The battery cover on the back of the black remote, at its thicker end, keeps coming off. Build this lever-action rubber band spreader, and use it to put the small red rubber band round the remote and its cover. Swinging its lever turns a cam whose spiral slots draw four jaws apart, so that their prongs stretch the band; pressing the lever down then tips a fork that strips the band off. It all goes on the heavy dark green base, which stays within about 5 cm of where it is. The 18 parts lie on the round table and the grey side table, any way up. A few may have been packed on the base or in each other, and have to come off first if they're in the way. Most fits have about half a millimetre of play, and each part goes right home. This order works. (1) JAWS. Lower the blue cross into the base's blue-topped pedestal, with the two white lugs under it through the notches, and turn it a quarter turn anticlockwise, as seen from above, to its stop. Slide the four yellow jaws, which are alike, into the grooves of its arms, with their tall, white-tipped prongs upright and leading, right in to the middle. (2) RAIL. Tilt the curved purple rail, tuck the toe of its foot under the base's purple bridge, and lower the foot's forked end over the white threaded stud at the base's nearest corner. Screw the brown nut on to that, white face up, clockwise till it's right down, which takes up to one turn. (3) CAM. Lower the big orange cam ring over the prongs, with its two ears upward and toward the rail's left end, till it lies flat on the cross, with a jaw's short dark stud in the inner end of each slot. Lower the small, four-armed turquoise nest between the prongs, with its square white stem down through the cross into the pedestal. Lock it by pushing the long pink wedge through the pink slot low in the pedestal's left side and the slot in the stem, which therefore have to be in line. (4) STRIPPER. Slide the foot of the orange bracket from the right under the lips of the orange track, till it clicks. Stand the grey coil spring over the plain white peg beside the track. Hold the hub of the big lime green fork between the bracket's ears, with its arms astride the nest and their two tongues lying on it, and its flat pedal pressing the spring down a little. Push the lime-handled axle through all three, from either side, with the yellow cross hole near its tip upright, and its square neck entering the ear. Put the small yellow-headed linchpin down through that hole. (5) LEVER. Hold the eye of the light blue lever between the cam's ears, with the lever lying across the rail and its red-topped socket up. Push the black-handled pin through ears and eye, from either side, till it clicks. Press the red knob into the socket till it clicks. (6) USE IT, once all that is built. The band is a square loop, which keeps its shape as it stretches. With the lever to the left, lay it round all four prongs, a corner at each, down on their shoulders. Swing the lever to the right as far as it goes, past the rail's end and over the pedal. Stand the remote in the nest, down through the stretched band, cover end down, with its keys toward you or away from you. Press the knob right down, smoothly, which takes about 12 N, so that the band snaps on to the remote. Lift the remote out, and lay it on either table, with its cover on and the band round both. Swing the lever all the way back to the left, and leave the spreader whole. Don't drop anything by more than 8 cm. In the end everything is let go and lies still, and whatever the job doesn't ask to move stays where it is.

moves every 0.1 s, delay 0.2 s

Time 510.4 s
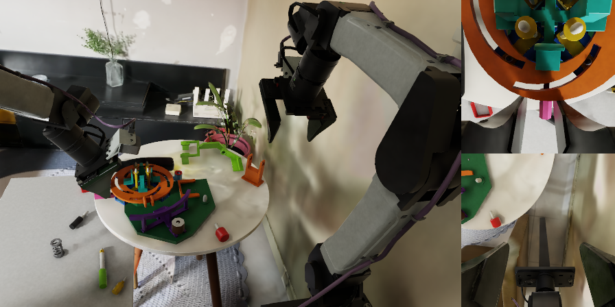C533 R542584398492591542598500519083 L444633401554582518525505403032

L495505494498500503500
L496503497
L498502499
hold
hold
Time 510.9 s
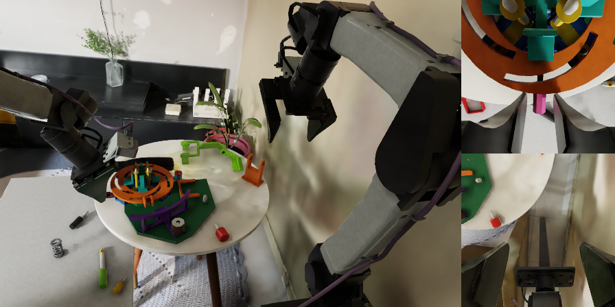C533 R542584398492591542598500519083 L442634399552584515525502403032

hold
hold
R490506505502493503460 L491488498500499500500
R480513510503485505460 L482477495
R480513510504485505461 L482476495
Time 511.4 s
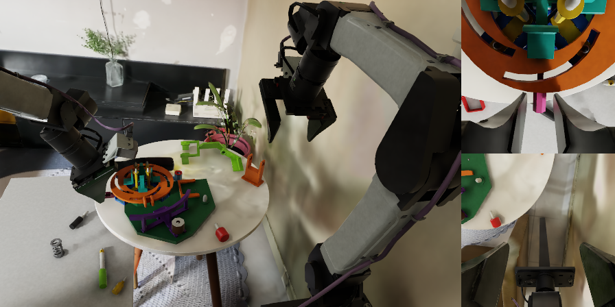C533 R541584398492591542598500519076 L441635399551585515525502403032

R474515514505481507485 L483468495502491498500
R468516517507477510491 L487464494504484497500
R463519519508474511500 L488465491504478496500
R460521521509472512500 L488469492504473495500
R458520523509470513500 L489477496505471495500
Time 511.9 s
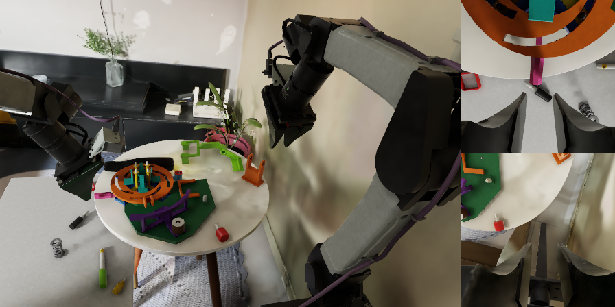C533 R537589400482589541594504533030 L435631396549586516531500405032

R458521524509470513500 L490481500506470494500
R457521523509469513500 L489484503508469494500
R457520521510469513500 L489484506509469494500
R457520520510469514500 L489485507510469494500
R457520520510469514500 L490487509510468494500
